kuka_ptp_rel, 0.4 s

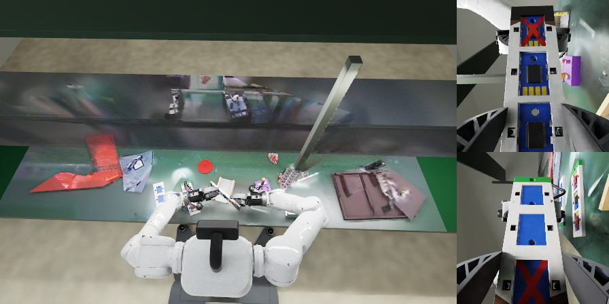R joints -30 -51 -36 -64 125 26 71, 333 -42 138, -3 100 0, 0 0 -100, 62. L joints 83 -57 -58 -72 89 -50 41, 386 41 138, 28 -96 0, 0 0 -100, 62. Camera -96 -41 1377, 51 2 -86, 3 -100 -1

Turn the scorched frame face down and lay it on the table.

R: PTP_REL {A1 0.00, A2 -0.04, A3 -0.02, A4 0.08, A5 -0.03, A6 0.03, A7 0.01}
R: GRIP(47.2)
L: PTP_REL {A1 0.05, A2 0.13, A3 -0.05, A4 -0.23, A5 -0.24, A6 -0.02, A7 -0.18}
L: GRIP(76.5)
